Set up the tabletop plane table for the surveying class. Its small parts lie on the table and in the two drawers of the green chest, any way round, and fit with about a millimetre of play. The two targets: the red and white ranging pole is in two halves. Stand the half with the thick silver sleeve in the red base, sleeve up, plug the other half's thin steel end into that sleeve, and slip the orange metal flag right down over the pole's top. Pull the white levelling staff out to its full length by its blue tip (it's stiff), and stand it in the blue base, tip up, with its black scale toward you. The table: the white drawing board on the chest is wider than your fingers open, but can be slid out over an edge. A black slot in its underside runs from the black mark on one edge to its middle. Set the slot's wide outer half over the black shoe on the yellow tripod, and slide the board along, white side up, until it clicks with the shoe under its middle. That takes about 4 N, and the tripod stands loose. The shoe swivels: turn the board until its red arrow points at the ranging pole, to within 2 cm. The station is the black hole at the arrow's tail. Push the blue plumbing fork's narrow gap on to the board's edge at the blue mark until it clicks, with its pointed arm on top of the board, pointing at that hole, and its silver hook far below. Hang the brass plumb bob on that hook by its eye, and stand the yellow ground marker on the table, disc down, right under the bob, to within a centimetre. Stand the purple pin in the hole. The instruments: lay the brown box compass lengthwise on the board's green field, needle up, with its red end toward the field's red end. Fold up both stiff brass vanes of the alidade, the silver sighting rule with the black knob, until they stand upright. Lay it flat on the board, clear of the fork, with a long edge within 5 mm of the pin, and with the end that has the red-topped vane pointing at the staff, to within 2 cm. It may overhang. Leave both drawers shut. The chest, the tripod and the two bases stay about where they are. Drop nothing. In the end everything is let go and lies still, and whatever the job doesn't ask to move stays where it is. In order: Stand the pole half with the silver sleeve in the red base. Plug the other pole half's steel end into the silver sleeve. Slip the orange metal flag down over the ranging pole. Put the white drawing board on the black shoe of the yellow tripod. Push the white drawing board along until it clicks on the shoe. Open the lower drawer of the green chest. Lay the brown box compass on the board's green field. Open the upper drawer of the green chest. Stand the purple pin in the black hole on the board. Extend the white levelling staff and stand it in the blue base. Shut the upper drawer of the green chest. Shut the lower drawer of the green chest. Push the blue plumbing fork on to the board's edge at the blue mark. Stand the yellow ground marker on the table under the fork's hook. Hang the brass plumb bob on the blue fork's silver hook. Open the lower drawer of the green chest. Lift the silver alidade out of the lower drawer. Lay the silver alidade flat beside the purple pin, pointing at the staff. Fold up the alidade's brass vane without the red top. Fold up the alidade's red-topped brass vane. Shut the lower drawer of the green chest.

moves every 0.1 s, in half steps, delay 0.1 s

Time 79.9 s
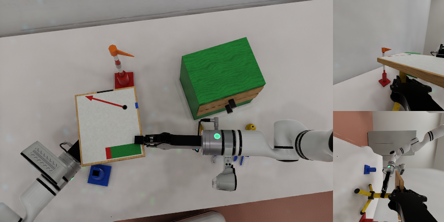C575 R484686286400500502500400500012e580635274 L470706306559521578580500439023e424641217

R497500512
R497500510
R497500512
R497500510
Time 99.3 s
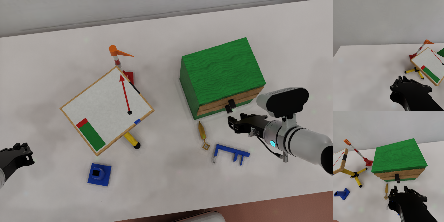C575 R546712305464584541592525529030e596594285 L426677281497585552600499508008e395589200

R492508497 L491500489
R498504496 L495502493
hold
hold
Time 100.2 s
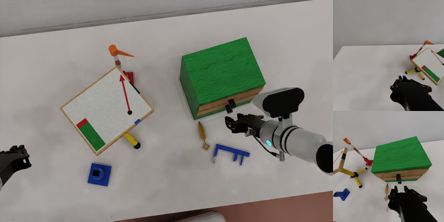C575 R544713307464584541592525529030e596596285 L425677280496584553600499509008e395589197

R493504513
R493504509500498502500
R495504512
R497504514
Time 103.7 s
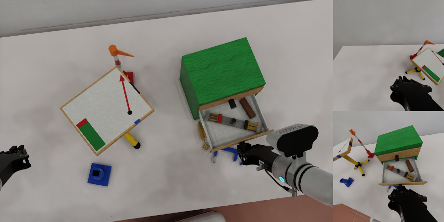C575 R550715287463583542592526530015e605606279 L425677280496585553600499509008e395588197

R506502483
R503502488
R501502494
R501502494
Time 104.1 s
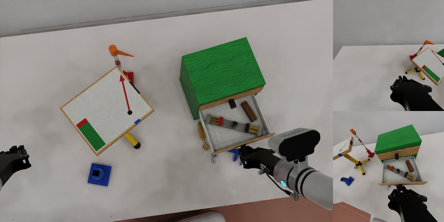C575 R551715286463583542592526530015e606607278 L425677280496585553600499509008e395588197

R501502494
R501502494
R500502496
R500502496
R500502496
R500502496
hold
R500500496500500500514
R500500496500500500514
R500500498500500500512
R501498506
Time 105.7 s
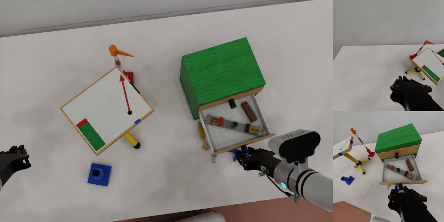C575 R551715285463583542592525530028e607608277 L425677280496585553600499509008e395588197

R511498467
R514494461
R523466490
R532440519498500500500
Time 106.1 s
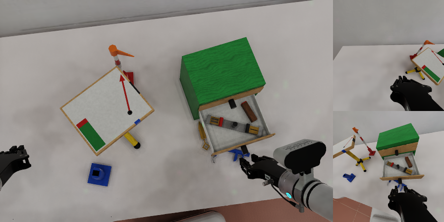C575 R554713279463584540592526530028e608604276 L425677280496585553600499509008e395588197

R532432556497494488500
R527436567494488477500
R506450579496484476500
R496468580495484475500
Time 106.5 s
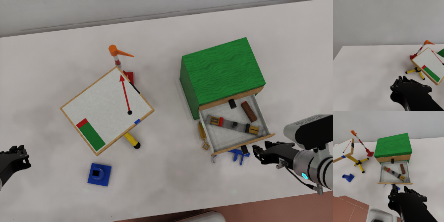C575 R559702290471590534592516535028e603583279 L425677280496585553600499509008e395588197

R490480561496488481500
R484494557497490486500
R487514547493490485500e440486514
R485514549495490487500e444494512
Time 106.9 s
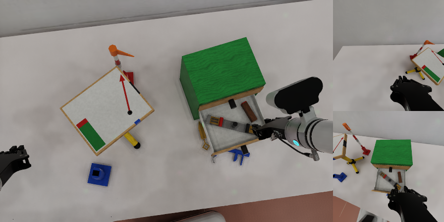C575 R558701302481594529591505542028e589572282 L425677280496585553600499509008e395588197

R486512535495494491500
R492506519497494494500
R493508513496496496500
R495512514496498496500
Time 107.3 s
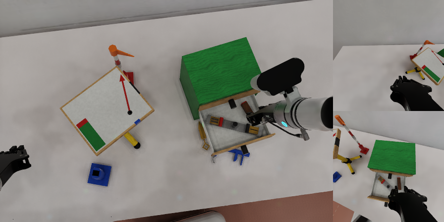C575 R556703307485595525589502545028e581571284 L425677280496585553600499509008e395588197

R494510516
R497510512498496496500
R497510510
R495508510498498498500
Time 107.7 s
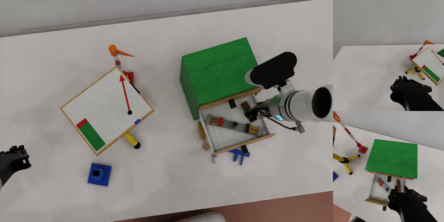C575 R555705311486596525588500547028e577572285 L425677280496585553600499509008e395588197

R497508510496498498500
R499506508
R500504502
hold
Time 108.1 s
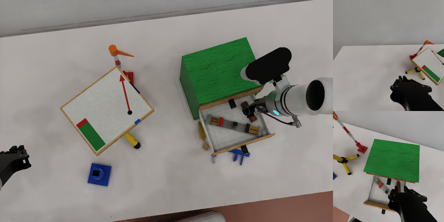C575 R555706312487596523588500548028e575574286 L425677280496585553600499509008e395588197

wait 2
R500510502
R498520504500500498500
R496526504
R496526504
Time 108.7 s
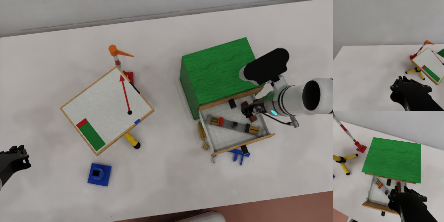C575 R555709313488597523588499548028e574576286 L425677280496585553600499509008e395588197

R495522506
R496514504
R496512502
R496514502
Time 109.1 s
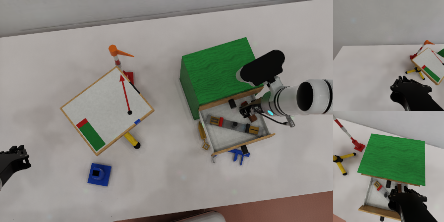C575 R555712314488597523588499548028e573580287 L425677280496585553600499509008e395588197

R496514504
R496510502
R496510500
R496510502
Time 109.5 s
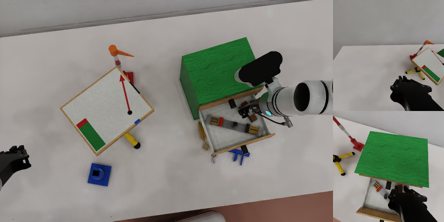C575 R554715314488597523588499548028e573582288 L425677280496585553600499509008e395588197

R498506504
R496502502
hold
hold
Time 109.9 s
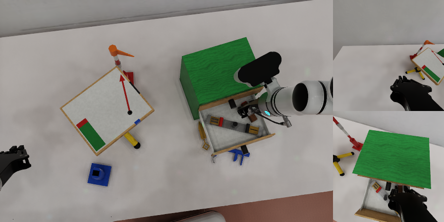C575 R554716314488597523588499548028e573583288 L425677280496585553600499509008e395588197

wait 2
R498500500500500500472 L500500500500500500523
R500500500500500498472 L500500500500500500523
R500500500502500498484 L500500500500500500515
R500500500502500500487
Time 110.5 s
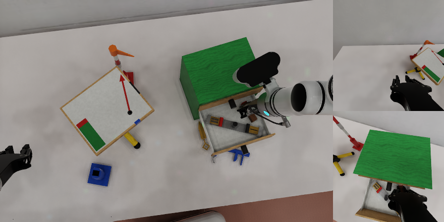C575 R554715315489596524588499548014e572583288 L425677280496585553600499509030e395588197

R502500498500500500487
R502500500500500500487
hold
R500488500 L517498496503500492500
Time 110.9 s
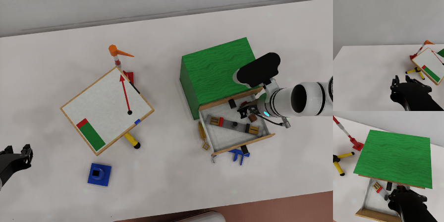C575 R554716314488596524588499548014e572582288 L425677280496585553600499509031e395588196

R500476500 L535496492506500483500
R500464502 L554494487509500471500
R502456502 L562494482510498465500
R502456500499504508490 L565496479510498463500
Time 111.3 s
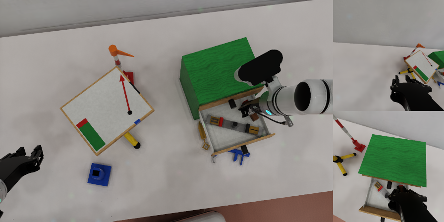C575 R554709314488597524588499548014e575578286 L435676278511580558598480508031e396588190

R502460500498506516490 L564494480510500461500
R511468495497508526490 L560494482508500461500
R515474491499510532490 L554496485506498460500
R523478488497514534490 L553494489506500460500
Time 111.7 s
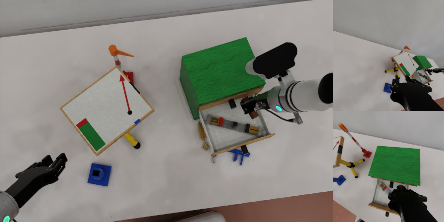C575 R551702313471593523587515546014e592576282 L449676274534570562588453506031e397587185

R520480486493514533490 L553488495506500462500
R516482484491514531490 L550482503508502465500
R512484479491512531490 L554484502508504463500
R501484474489510533490 L554484504508508465500
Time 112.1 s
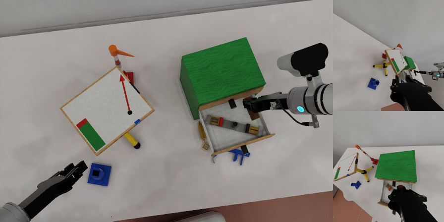C575 R550696311450584522583539541014e615584271 L460675271552557564571430505031e396586192

R495486473486512535490 L556486500506508462500
R481486472486510535490 L554490500506510462500
R471484469486508535490 L555492498504510462500
R461480468486506535490 L555492498502510462500e507574511
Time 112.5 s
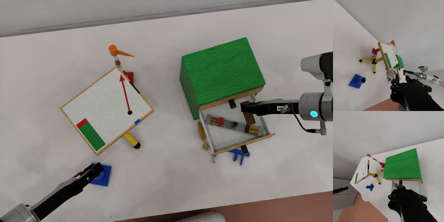C575 R546691306431570519572561533014e624594262 L470674270568539562550413501031e396595199

R455480467484506537490 L555492498500510460500e511580507
R445478468484504537490 L549498493500512462500
R441476468486504535490 L549498495500512462500
R435474467486502535490 L546494499500514464500
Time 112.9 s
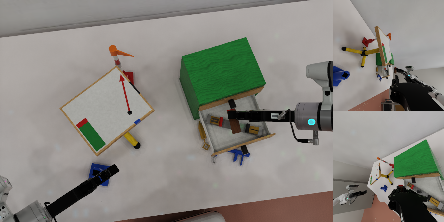C575 R535686300416553515555580524014e626604258 L479673269580520556524403499031e398610202

R435478467485500533490e488548503 L545494497498514466500e534578518
R452484479490500523490e487532507 L532494499500510476500e528560499
R452482481492500521490 L525500495500508484500
R442480476489500525490 L521500496498506484500
